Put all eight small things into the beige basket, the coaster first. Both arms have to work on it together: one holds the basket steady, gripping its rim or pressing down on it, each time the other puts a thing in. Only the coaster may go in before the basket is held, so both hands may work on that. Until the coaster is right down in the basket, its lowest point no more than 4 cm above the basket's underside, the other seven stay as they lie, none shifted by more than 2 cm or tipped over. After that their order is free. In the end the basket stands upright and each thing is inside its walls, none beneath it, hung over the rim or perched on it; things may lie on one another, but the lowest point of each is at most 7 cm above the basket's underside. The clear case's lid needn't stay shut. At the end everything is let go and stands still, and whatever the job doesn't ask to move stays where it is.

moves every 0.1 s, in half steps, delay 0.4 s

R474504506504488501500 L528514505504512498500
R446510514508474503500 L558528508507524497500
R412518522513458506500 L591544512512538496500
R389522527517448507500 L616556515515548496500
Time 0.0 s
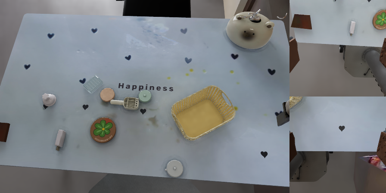C567 R588654291499600501600501493084 L391620308500600499600500499084

R379524528518442505500 L625562513515552496500
R374524527518440505500 L626562514515552493500
R374524527517442507500 L626562514515552493500
R374524527517442507500 L626562514515552496500
R392522523515450506500 L611556509512546496500
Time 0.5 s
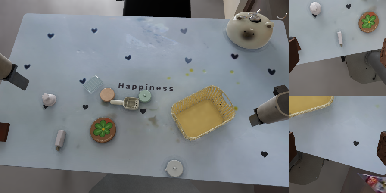C567 R569658296493599511596504527084 L412630313506599509595497469084

R407520518513458506500 L596548506511538495500
R450512509507478505500 L552526502507520497500
R484504501 L513508495
hold
hold
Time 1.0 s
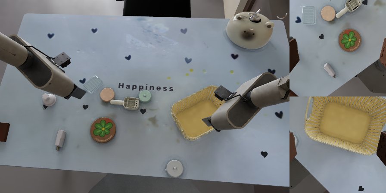C567 R538663303479596520570501572084 L443645317518597517571499430084

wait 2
R474508506499488497460 L502522511499506502460
R448516508499476497460 L504544522498510503460
R413526510500458500470 L491574516497516505471
R389534513498446499485 L481594504495524507486
R377536512498444499494 L455604456494524505494
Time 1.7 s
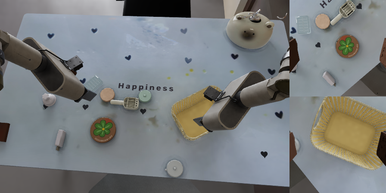C567 R533664304476595520564500577074 L447648318519597517566500425074

R374536513498444499500 L435608414494522505500
R374536513499442497500 L441608410497520505500
R373536512499442497500 L455606420497516505500
R374538510498444499500 L478596444496510502500
R374540510498444499500 L496588468497506501500
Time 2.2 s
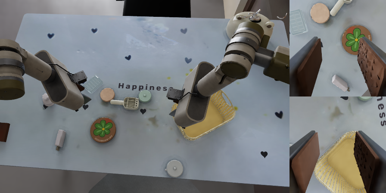C567 R509672308472596508526499597035 L441670315517598511552501414036

R390552504498456499500 L503576475
R405562497498468499500 L505566472
R429566490498478499500 L504536481
R444566486498488499500 L500510493
R460564487500494500500
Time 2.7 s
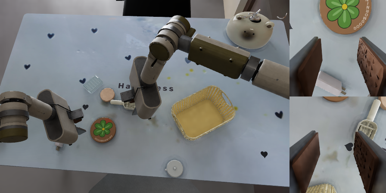C567 R478682312473596494474499596034 L434695300516598507542500409035

R470558487
R484532491
R495510497
hold
hold
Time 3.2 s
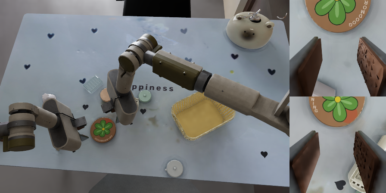C567 R463698311475596489460500592034 L434701297516599507541500409035

R500510500504502488500 L499514502497506508500
R503520499510506475500 L497530505494510515500
R497524498510504475500 L499542504495508511500
R495526497508502481500 L502548501497506508500
R495540497504502491500 L500544500
R497550498 L504536498
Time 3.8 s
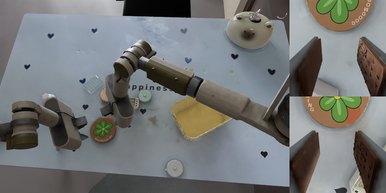C567 R462703310481598492461501592034 L433703298512599505539500408035

R498542496 L501528498
R499532497 L498522499
R499516497 L498512499
R501504498 L500504500
hold
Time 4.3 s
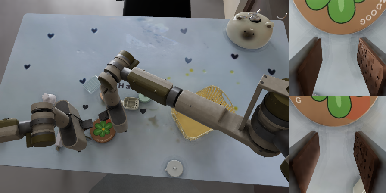C567 R462712310493600496463501593034 L433713299507600503536500407035

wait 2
R499504497501502498500 L501504498
R499506494 L504506498498498499500
R495504494 L507504500
R492502494 L508500503
R491500496 L508500503
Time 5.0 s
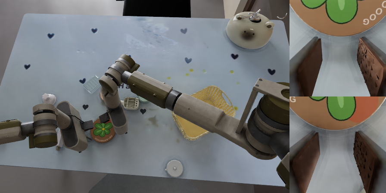C567 R462715310493600496463501593034 L433716299507600503536500407035

R492500497 L508500503
R495500497 L504500501
hold
hold
hold
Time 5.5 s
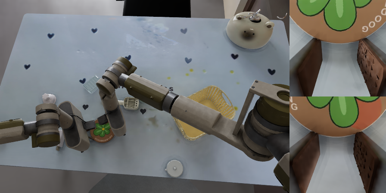C567 R461716309494600497464501593034 L435717299507600502536500407035

L502500501
hold
R498480499 L503480499
R498460499 L503460499
R499446502 L501446503
R499440502 L501440503
R501464503 L501462503
R499488502 L501488503
hold
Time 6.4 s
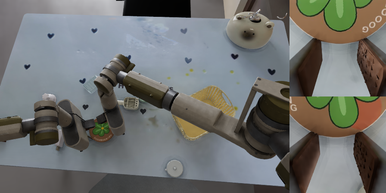C567 R461711309494600497464501593034 L435712299507600501536499407035

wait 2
R508472503 L509472501
R515446503 L518446503
R546436507501498498500 L550438508502498497500
R574438512 L578442510501498496500
R592454518502498497500 L596456513501498496500
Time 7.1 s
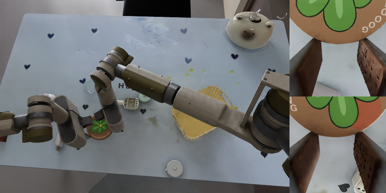C567 R461704309494600497464501593034 L435704299507600501537499407035

R600466518501496496500 L603468513501498496500
R603474516501496496500 L605476510501498496500
R603476516 L607478511502496494500
R603478516499498497500 L608478509502496494500
R603478516501496496500 L607480511
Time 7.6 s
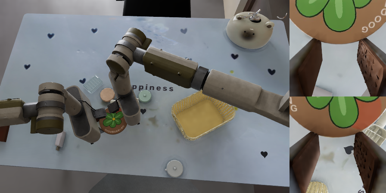C567 R478690311497600498462501593034 L452691301509600502538498408035

R603476516501496496500 L607480511501498496500
R603476516501496496500 L608478509501496496500
R602478515 L606478508501496496500
R602478515499498497500 L608480509501496496500
R605478514499498494500 L607480511501496496500
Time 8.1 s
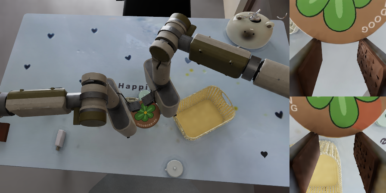C567 R504684315501600498460502591034 L479686304513599502541497409035

R602478515501496496500 L608480509501496496500
R597496514499496497500 L604500508501496496500
R599514512499498497500 L601518509501498496500
R573544507 L577544505501498496500
R551566504499498497500 L555564502
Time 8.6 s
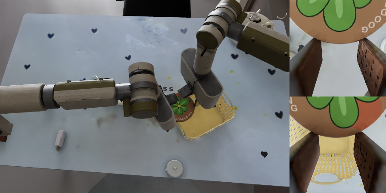C567 R531678318505600498457504590034 L506681306517599503544495410035

R526580498 L530580499
R509586497 L514586497
R503588495 L504582498
R501586496498500503500 L502576497
R499572494 L501558498
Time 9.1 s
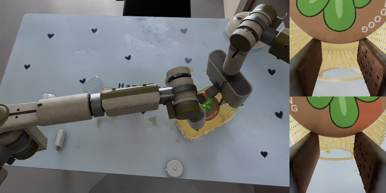C567 R550687321508600499455504589034 L526691309520598504545495411035

R501560496497500505500 L501538498
R498542496495498507500 L501518498
R499530494497500505500 L500504500
R498518496498500503500 L502500501
R498512496
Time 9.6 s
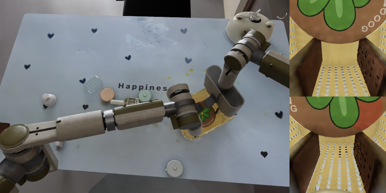C567 R551708321506600498455504589034 L527709309520598504545495411035

R498506499
hold
hold
hold
R504500501499500502509 L494498498500498500509
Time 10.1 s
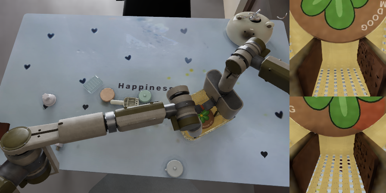C567 R551714321503600496455505589034 L527711308520598504545495411035

R509502504499500502509 L489498495500498500509
R506502502 L493498495
hold
R502468501 L500472500
R502436501 L500446500
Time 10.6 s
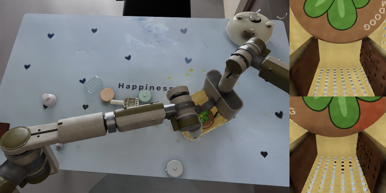C567 R551714320502600495454505589041 L527710308520598504546495411043

R502400497499500509500 L496414492
R504380488496500519500 L491392482501498498500
R510406475493500534500 L482406459504494498535
R510438461487498547500 L474430436507490497535
R516470448483500559500 L464462407507488497515
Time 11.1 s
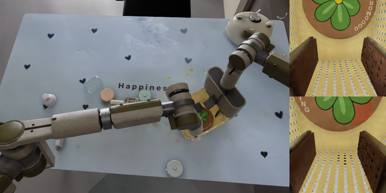C567 R550703319498600494454505589043 L526700307520598504546495411044

R515490440481502567500 L459484391507488497500
R519502445482502554500 L460512389505488496500
R514502459487502540500 L462530396505488496500
R508502478492502522500 L474550421504492498500
R503504495 L484564445502494497500
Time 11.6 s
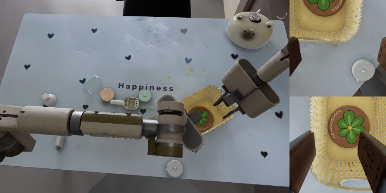C567 R551687309459590483451494587043 L520684291521597511554498416079

L492568470
L495564482
L497536493
L499512494
hold
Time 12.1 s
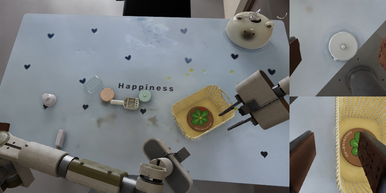C567 R553687302438575477454490588043 L513695271523596517560500420079

hold
hold
R496520502501498498500 L500526500
R491540503 L499550497501502503500
R487542498501498498500 L501558496
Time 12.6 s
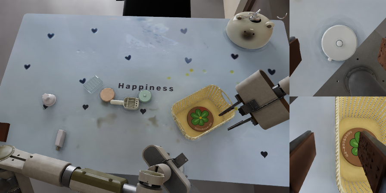C567 R553687302438575477454490588043 L513701269523596517561499421079

R486538495 L504554498
R491528496 L503542499
R493522495 L502530501
R497512498500500500460 L500514500500500500462
R498504499500500500460 L500504500500500500462
R500500500500500500477 L500502500500500500481
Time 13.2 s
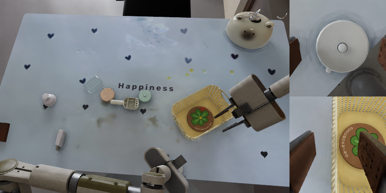C567 R550696302439576477453489588043 L513713269521596517560501420079

L500500500500500500488
L500500500500500500488
L500500500500500500488
L500478500
L500456500
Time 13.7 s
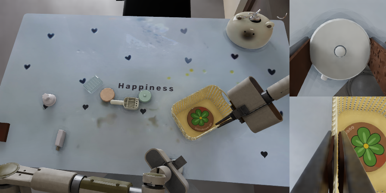C567 R550698302439576477453489588002 L513715269522596517560500420054

L502442501
L502438501
L502464501
L501488503
hold
hold
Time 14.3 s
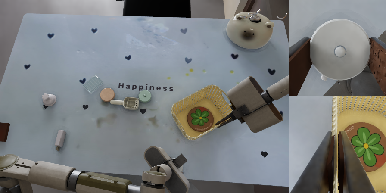C567 R550698302439576477453489588002 L513707270521596517561501420054

hold
L502470501
L502440504
L514418529
L524406550501502498490
L537428584504504498490
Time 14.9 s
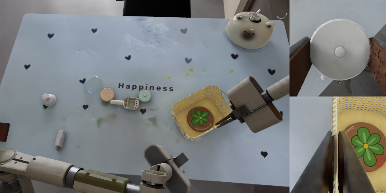C567 R550698302439576477453489588002 L513703270521596516560500420054

L547458608505506496490
L552490621503506495490
L554508625503506495490
L544536601
L535556576501502498490
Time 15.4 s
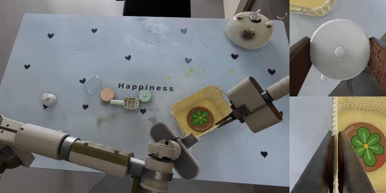C567 R550698302439576477453489588002 L519685282523596516558500419054

L524574543
L513580526
L506580509
L502576501
L501556496
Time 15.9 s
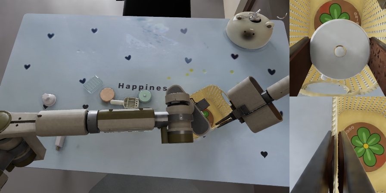C567 R550698302439576477453489588002 L531692308527595518555500416054

L501538496
L501520498
L500506500
hold
hold
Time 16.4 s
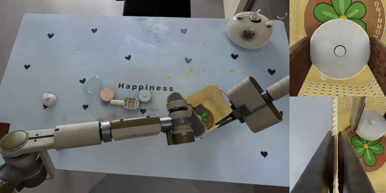C567 R550698302439576477453489588002 L532710311527595517555499416053

L501500498501502498514
L500500500501502498513
L500500500500500500506
hold
hold
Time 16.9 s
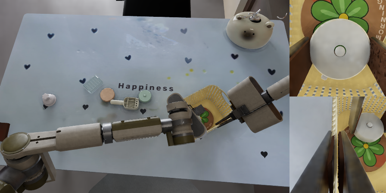C567 R550698302439576477453489588002 L532712311527595517555499416057

hold
L498472499
L500442500
L488410506501504498500
L476390510501508498500
L448410522503516495500
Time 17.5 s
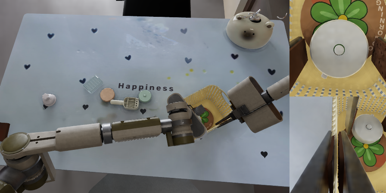C567 R550698302439576477453489588002 L532711310528595517554499416066

L429436529503522492500
L396472538504528491500
L379494545505536489500
L367508549502536490500
L366510546502534490500
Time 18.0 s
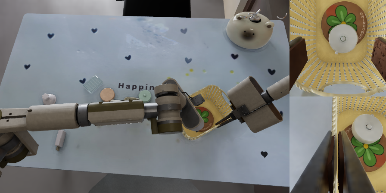C567 R550698302439576477453489588002 L525689312532594515546498411066

L366510546502534490500
L369512545502536490500
L387528541502530490500
L408542531501522491500
L443554519499512494500
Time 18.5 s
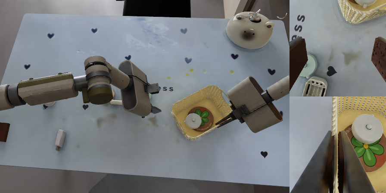C567 R550698302439576477453489588002 L495688322545589504512499401066

L473560511499506497500
L492536502
L497510501
hold
hold
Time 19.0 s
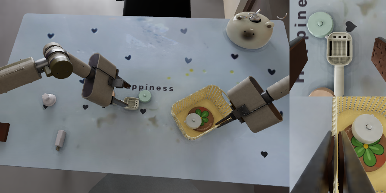C567 R550698302439576477453489588002 L471698330552586495490501401066

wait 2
L508524498
L514548497499500502500
L516554494
L515550496
L511538498
L507528497
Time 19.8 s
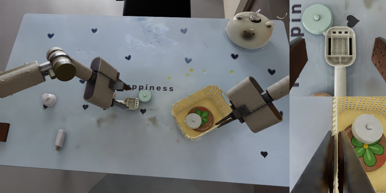C567 R550698302439576477453489588002 L472704330552585495489501401066

L504514498499502502461
L501504498499502502461
L503500499500500500481
L500500500500500500487
L498500499500500500487
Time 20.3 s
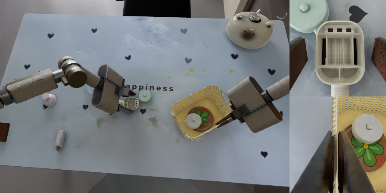C567 R550698302439576477453489588002 L475714329551586494488500401056

L500500500500500500487
L500478500
L502456501
L501442503
L499440502
L499464502
L499490502
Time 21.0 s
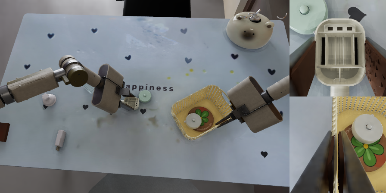C567 R550698302439576477453489588002 L475711329551586493488499401041

hold
hold
L503472499
L507444500
L534428499504498498490
